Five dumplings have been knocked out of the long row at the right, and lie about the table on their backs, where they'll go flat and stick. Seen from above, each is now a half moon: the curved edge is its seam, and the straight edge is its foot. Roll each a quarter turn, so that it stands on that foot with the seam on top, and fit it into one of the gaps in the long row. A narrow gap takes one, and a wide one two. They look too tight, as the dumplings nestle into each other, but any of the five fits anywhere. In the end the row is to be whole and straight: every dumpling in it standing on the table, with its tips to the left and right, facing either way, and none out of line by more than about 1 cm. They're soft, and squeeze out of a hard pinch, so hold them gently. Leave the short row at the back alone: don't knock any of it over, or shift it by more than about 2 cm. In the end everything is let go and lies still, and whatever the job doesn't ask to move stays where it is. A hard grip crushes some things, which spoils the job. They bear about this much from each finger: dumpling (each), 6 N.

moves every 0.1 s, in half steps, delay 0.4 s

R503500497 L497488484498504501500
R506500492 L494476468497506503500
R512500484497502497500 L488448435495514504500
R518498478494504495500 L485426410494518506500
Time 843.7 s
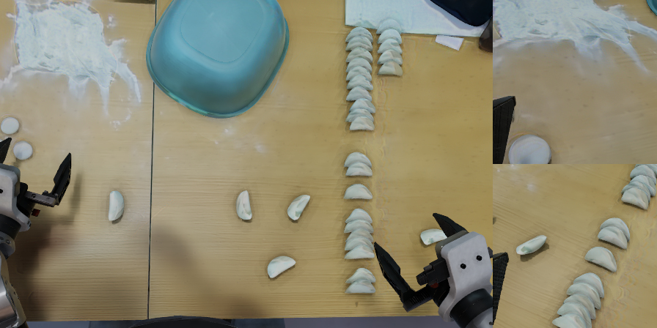C578 R569674256465557575591500542083e570667191 L448699292524533591597494476082e454689204

R521498473494504495500 L481408391494522506500
R523496472494504495500 L483402384494524506500
R525496471496504495500e492472469 L480402381494524506500
R525496471496504495500e492470467 L477406379492524509500
R520496471497502497500 L475406378492522509500
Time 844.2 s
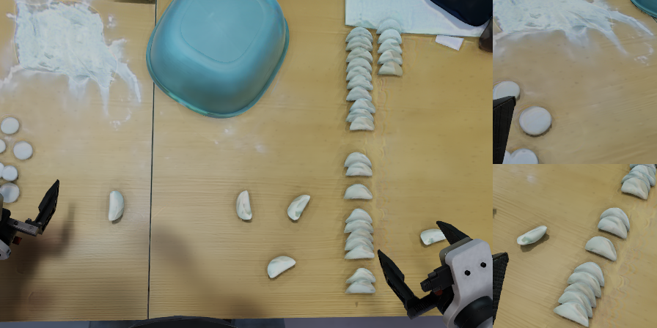C578 R571675253466559573591501541083e570665189 L446691280531538587595495469082e450685197

R521494475497502497500 L472406377492522509500
R523494472494504495500 L472408383494520508500e500404431
R522496470494504495500 L472412389497518509500e516378424
R524496470496504493500e488470474 L479424410498516507500
R525498471496504495500e488468474 L481432433504514507500
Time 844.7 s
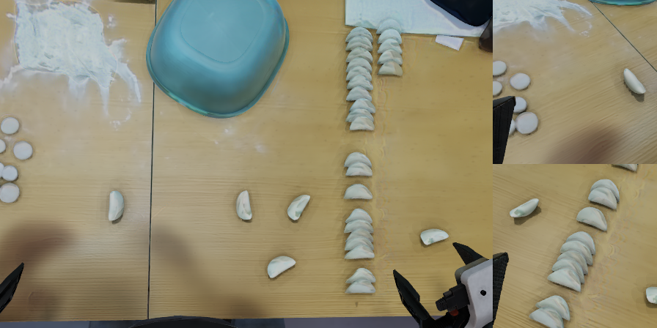C578 R575675246470563571592501538083e568660183 L444671254545545577587497451082e444671182

R516494478 L485452457506508505500
R513492488501502498500 L487466471506504505500
R506494492 L490478486507500502500e511452496
R503496495 L489486493
R501498498 L489492497
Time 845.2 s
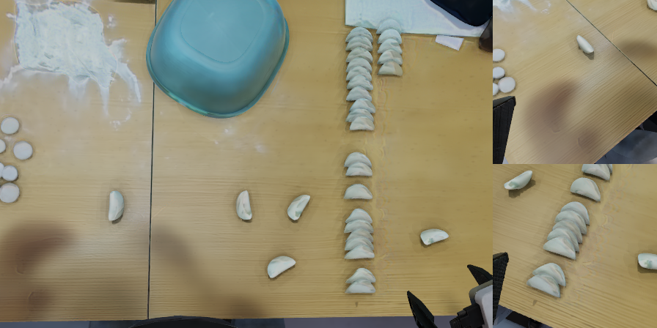C578 R580675240473567569593500536083e566656178 L441657233553553566579497439082e447648169

R501498498 L489494497
R501498498 L489494497
L491496499
L494496500
L496498499
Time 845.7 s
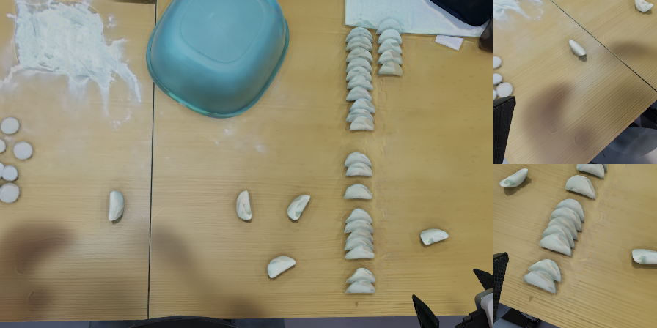C578 R581674239474567569593499535083e565655178 L441655231555551566577499436082e450639168

hold
hold
hold
hold
R505506517498500501495 L506504505505510503495
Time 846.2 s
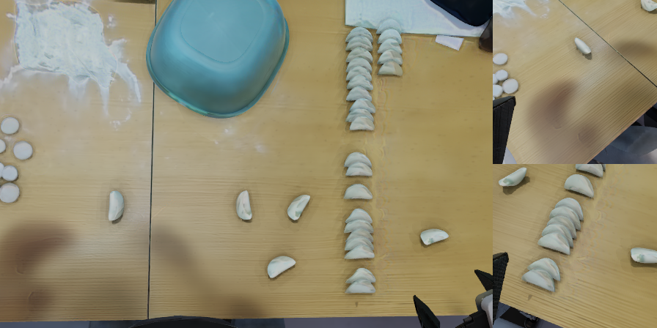C578 R581674239475567569594499535083e566654178 L440654230553551567579500438082e450638168

R508514533496500499495 L511508509512520505495
R519534567487500498495 L524516518526542509495
R528552590480504496495 L534524523533556513495
R540570595461506489495 L547532530548574519495
R546584580443510486495 L552538534555584523495
R546582549433512481495 L559542536560592525495
R544578522431514479495 L561544536563592527495
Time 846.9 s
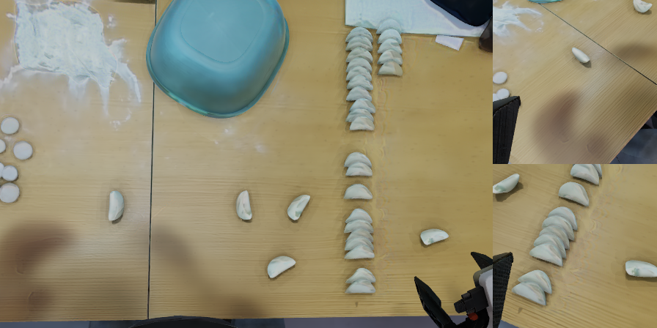C578 R582676247474570567593499538078e571653184 L443655232561547564568509428077e446641170

R535566498438514483500 L562546533561590529500
R530556489447510485500 L562548531562588531500
R525554478453510489500 L561548529558586532500
R523550474457508488500 L561550527556582533500e464512616
R529554464449508482500 L560550525552578534500e475502616
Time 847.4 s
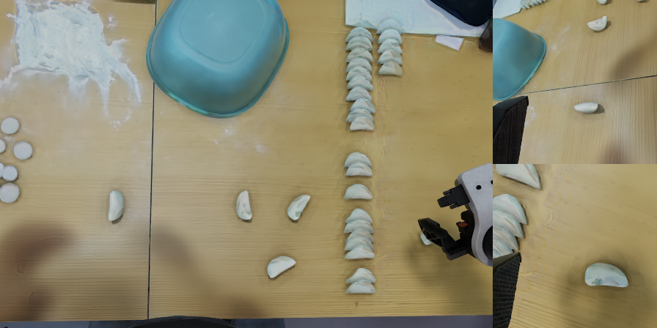C578 R589689263486592536594501535070e583645210 L455661238586538534510554416069e431651184

R536556460443508478500 L560548524550576533500
R539558457437508473500 L560546525548574533500
R545556450434508470500 L560550524547574536500
R541540458446506473500 L561554523546574540500
R540522467459504477500 L564556524548574542500e541502619
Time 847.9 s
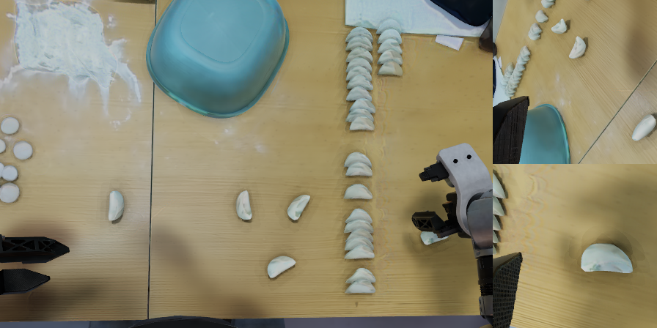C578 R591699263492599506595506532069e581644226 L468671244586552501452579462068e422657208

R534502481480504483500 L567556527552576547500e557492623
R524494495492502488500 L568558531553578549500
R516488504500500492500 L580562534553580549500
R513488509502500493500e499482509 L579564540554578552500
R509488510503500495500e499482509 L576562542549570550500
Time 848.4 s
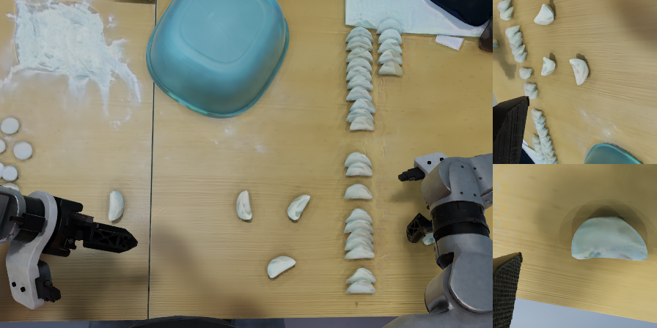C578 R594710256503595468596506527069e575652240 L481681251566574485431567527068e429662235

R508488506 L567560542543560545500
R510494499 L555550537532546536500
R509494503 L547540536528538529500
R506494505 L541528538522532525500
R501496504 L542522541522530525500
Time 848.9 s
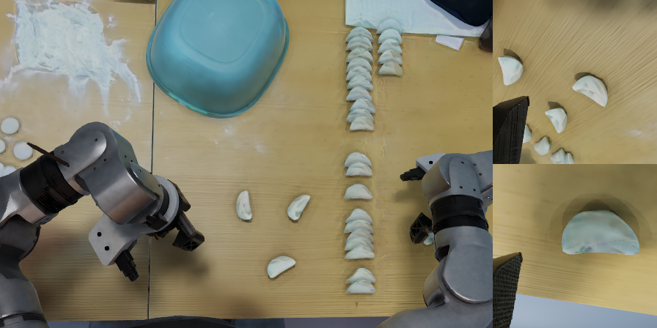C578 R595709256505594466596504527069e575651241 L498694258531594487450527582068e452658258

L542524535517526522500
L540528536517522520500
L539530538514518519500
L538530543515516516500e581460471
L528522544514512512500
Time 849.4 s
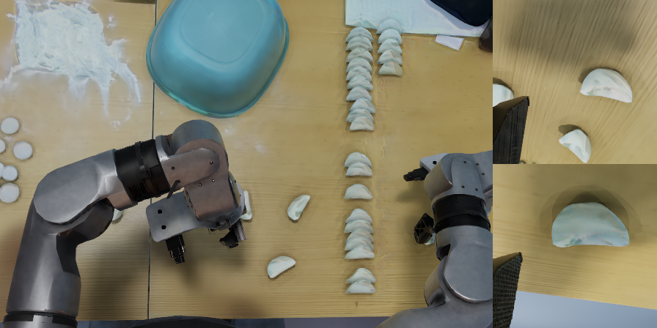C578 R597708256507594466596503526069e575651241 L510702262512599492473511596068e473650262

L518516538511510509500
L506506534512504507500
Re499490504 L499494532514504504500
Re499490504 L495488531513502502500
L496488526511502503500
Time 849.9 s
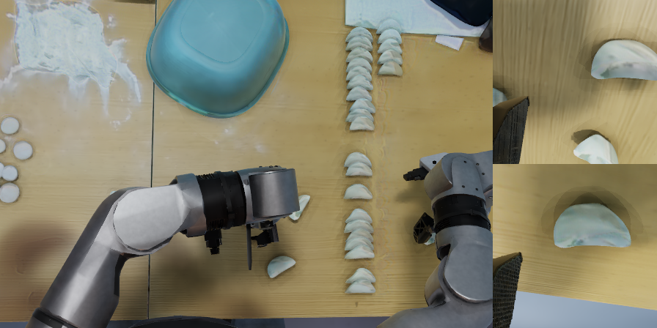C578 R596708256506594466596503526069e575651242 L520710264501600492485508599068e490645258

R503504495 L496488526511502503500
L496488526513502502500
L498490520509502501500
L499494511507502502500
L498496507
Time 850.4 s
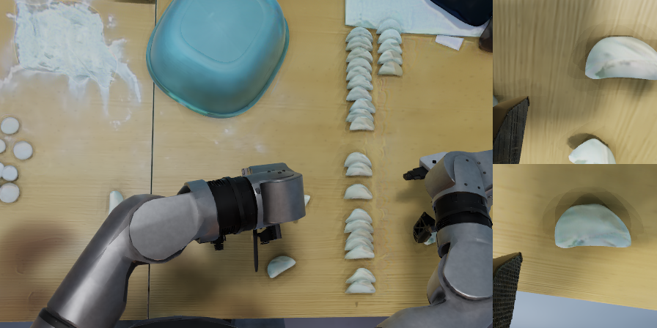C578 R596708256506594467596503526069e574650242 L520711265500600492486508599068e493645256

hold
hold
hold
hold
R499508498500498500500 L501510502499498498500
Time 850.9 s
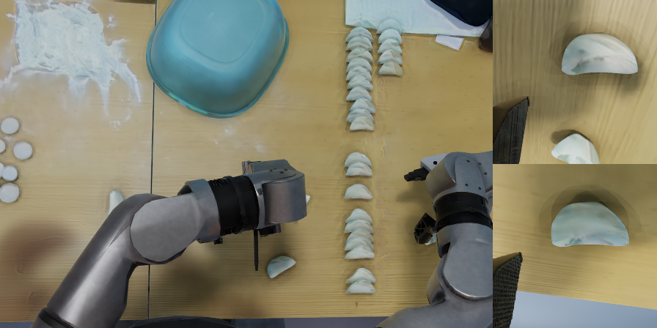C578 R597708256507594466596503526069e574650242 L520710268499600497487503599068e493644256

R500516494502496499500 L499522502
R501524489 L498534501499496498500
R501526489 L495538506
R502524493 L497536503e508510493
R500524494 L497532503e510506493
R502516493 L499524496
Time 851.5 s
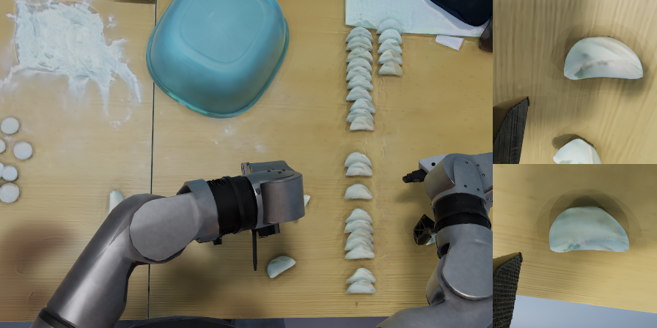C578 R597710256507594467596502528069e574650242 L520712267500600496486504599068e493645256

R503508495 L499516498
R501502498500500500495 L499508498498498501495
R501502498500500500495 L501506498498498501495
R499502498500500500495 L501506496498500501495
R499502498498500501495 L499504496498500501495
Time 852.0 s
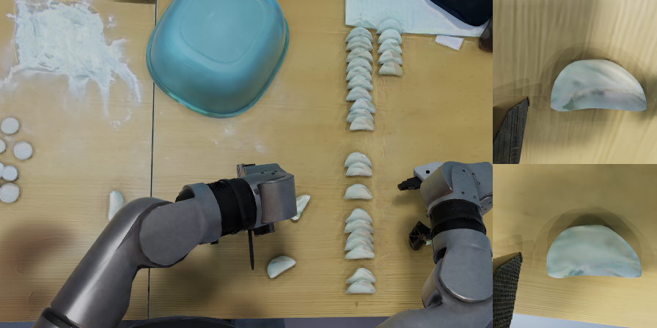C578 R597715254507594467596502528069e575653241 L519718268500600498485502599068e493647255

R499502498498500501495 L499504496498500501495
R501500498500500500495 L499504496498500501495
R504498499499498498495 L499502498500500500495
R502498499500500500495 L500500500500500500495e504492499
R502500499499500498495 L502500499500500500495e504490499
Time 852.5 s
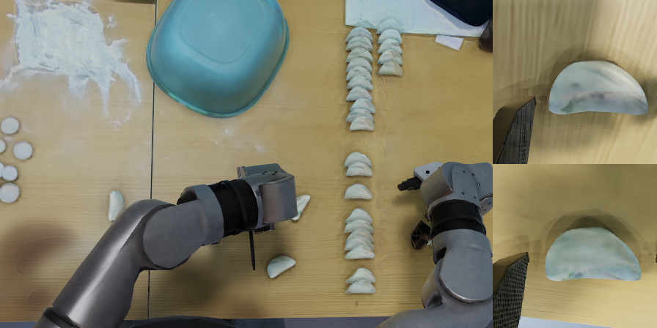C578 R597715254507594468596502528062e575653241 L519719268499600498485502599061e494648255

R502500499500500500495 L500500500500500500495
R500500500500500500495 L500500500499500498495
R498500501500500500495 L501500502500500500495
R500500500500500500495 L500500500500500500495
R500500500500500500495 L500500500500500500495
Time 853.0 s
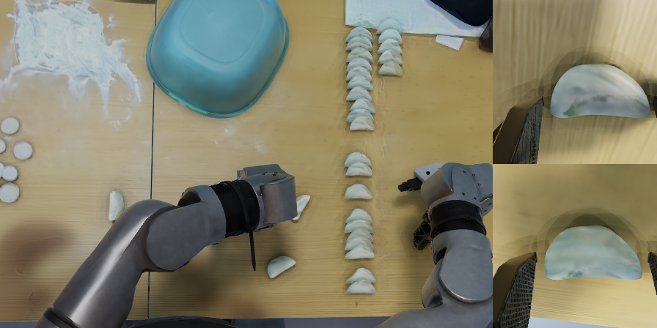C578 R597715254507594467596502528054e575653241 L519719268499600497485502599053e494647255

R500500500500500500495 L499498502500498500495
R500500500500500500495 L499498502502500499495
R500500500500500500495 L499498502502500499495
R500500500500500500495 L500500500500500500495
R500500500500500500495
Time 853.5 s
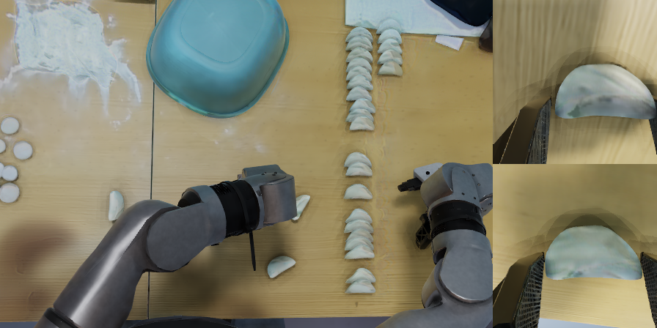C578 R597715254507594467596502528046e575653241 L519719268500600497485503599044e494647255

R500500500500500500495
hold
R500500500500500500509 L500500500500500500509
R500480500 L500480500
R500462500 L500462500
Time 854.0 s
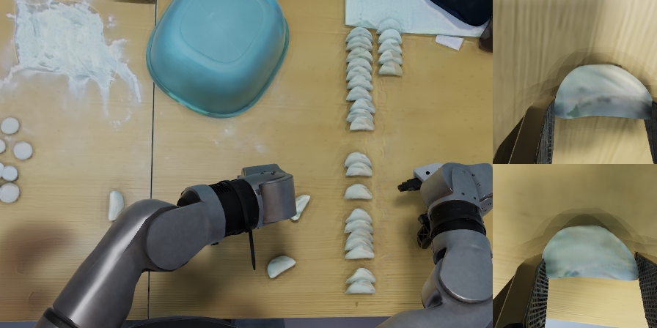C578 R597715254507594467596502528041e575653240 L519719268500600497485503599041e494647255

R489444531501470502500 L494448500498476501500
R478440559501442502500 L485448498496452499500
R468460587501414502500 L480462498496438499500
R467484598500400500500 L483472499495436497500
R468520594500404500500 L488484493493438498500
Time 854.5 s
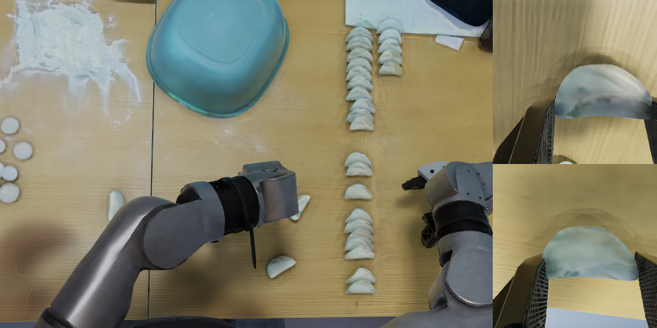C578 R597711255508594468595502530041e575651240 L519715269499600499484501599041e493645256

R470542587501414502500 L487484498493438496500
R484550555502448501500 L489486497494436495500
R498548526502478501500 L491486499494432494500
R504532505 L488490495494422495500e441500518
R501520504 L482494497493412498500e440498514
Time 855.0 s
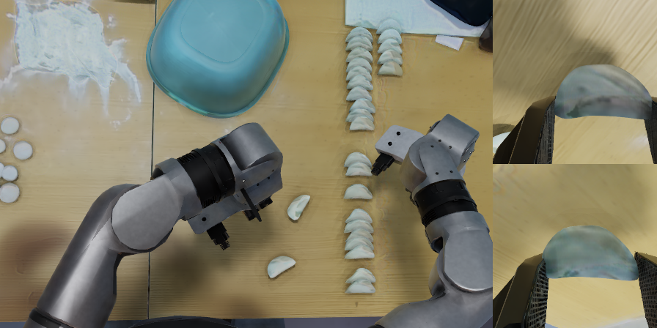C578 R591707273523595479560503580041e573647245 L515708270499600499443500582041e487644259

R499508504 L479498498493406498500
R495504504 L480500498493406498500
R495502504501500502517 L481498500495406497500
R495500504501500502517 L482496501495406497500
R494500502496500493510 L482496503496404495500
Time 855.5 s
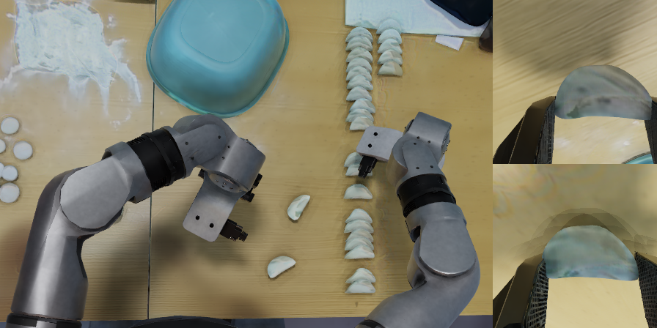C578 R591715278526595484546502589041e570652248 L512707272501600499407501538041e475645263

R496498501493502485500 L483498505496404495500
R500494500484502469500 L481502506499402496500
R506492498479504458500 L481506508499402496500
R508492498482504462500 L482522510499408496500
R516488497489504470500 L485538511499416496500
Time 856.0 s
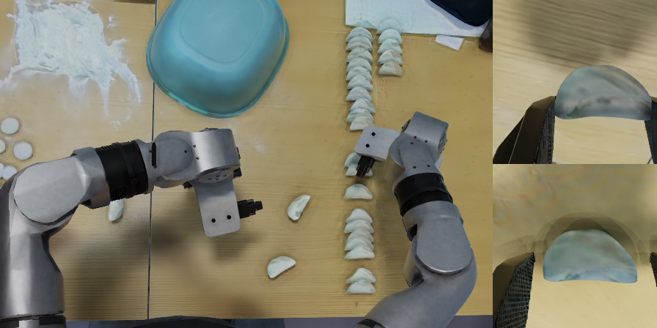C578 R590715278528594483546503589056e568653249 L508708274501600498405501468041e465647264

R514488498495504485500 L492542507501446496500
R507492502498500492500 L502540506501476496500
R505494503499500496495 L506524505501494496500
R501496504499500498495 L509516503
R501496504501500498495 L507506502
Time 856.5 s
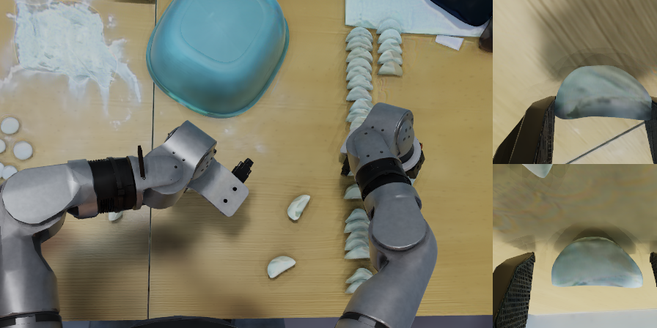C578 R589715278547584471548503588056e560657254 L504714277502600498444499417041e462652263

R501496504501498498495 L508502500
R501496504501498498495 L508498500501502498516
R501496504500500500495 L506498500501500498516
R502498501500500500495 L506498500501500498510
R502500499500500500495 L506498500
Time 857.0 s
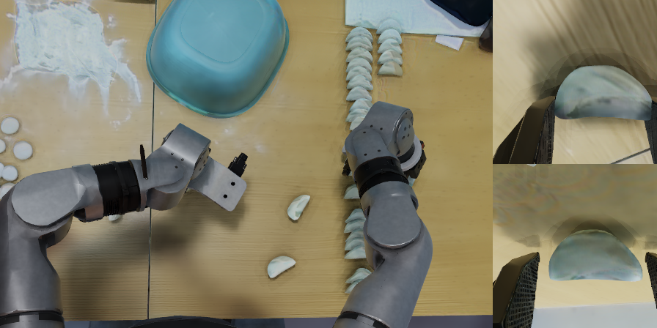C578 R590715278548582470548503588051e559658254 L504719278503600497451499413041e462655262

R498502501500500500495 L506496500
R499500498500500500495 L508496498
R501500498500502500495 L504498499
R499502498500500500495
hold
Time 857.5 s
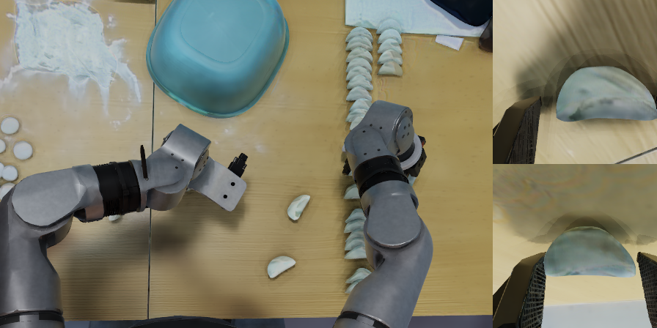C578 R590714278549582471548503588043e559658254 L504719278503600498451500413056e462656262

hold
R498502499498500501509
hold
hold
hold
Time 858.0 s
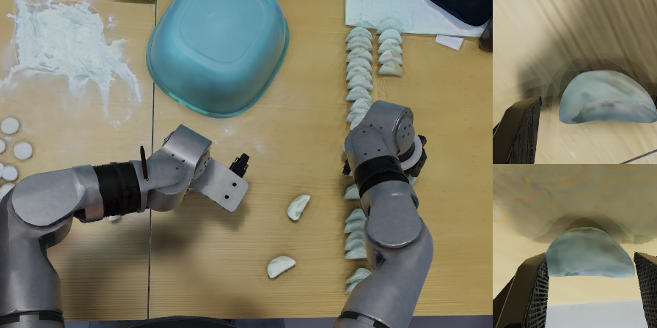C578 R590714278549582471548502588040e559658254 L505719278504600498451500413056e462656262

hold
R500484500 L500482500
R500468500 L500464500
R500444500511502501500 L485430500500492500500
R500428500521504502500 L468406499498482501500
R496434493542512506500 L433414500498458501500
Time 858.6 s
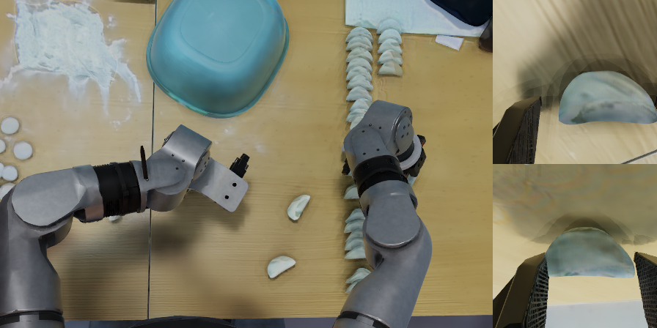C578 R590714278549582471548503588041e559657254 L505719278504600498451500413056e462655262

R485452492555514510500 L409434497496442499500
R479468492565516515500 L387460499496430499500
R474474491569516519500 L385470500498428499500
R472476498565514520500 L383480500498426499500
R473472506560510519500 L382480503499424498500
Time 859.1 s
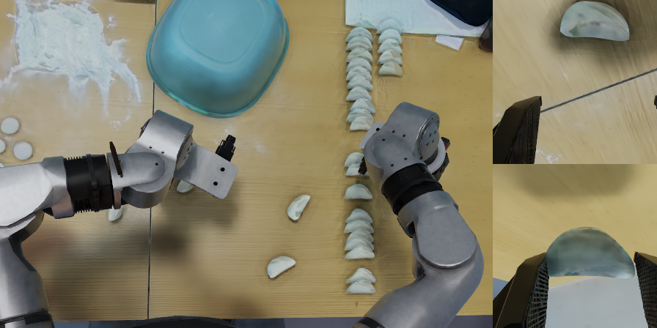C578 R593702275547586480553491584041e569648248 L497703281503600501465502406056e455647262

R474470512558508518500 L384480504499426498500
R478468511556508518500 L389480505499430498500
R476466511558508520500 L416484505499446498500
R476464510561508521500 L437488505499458498500
R475462495566512526500e493538383 L470494503499478498500
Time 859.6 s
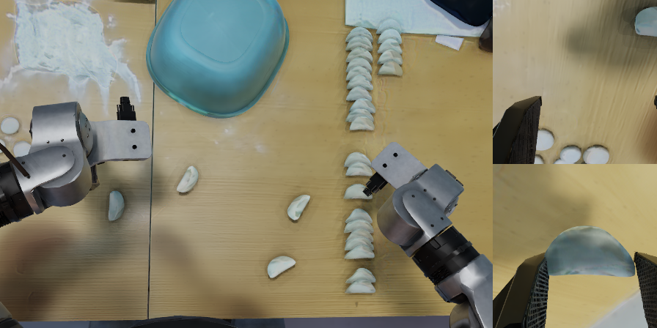C578 R590702267537593509565468568041e580647230 L469698283502600501521501402056e438643253

R477460486572514530500e474538361 L485498500499488498500
R466462473574518538500 L496500499
R462462464575520540500 L498500499
R458468450567522540500 L497500497
R458478440556522539500 L495500497
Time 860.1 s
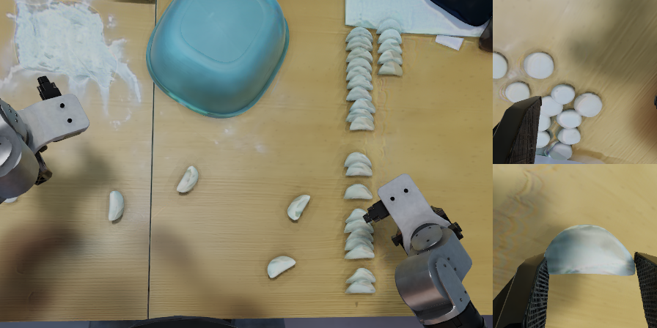C578 R585703259522591536579462548041e579656208 L454695286502600503550501413056e431641247

R450492434544522541500
R448504426536522541500
R456514440523516533500
R468516458515510521500 Le500488500
R483508478507504508500 Le502488501
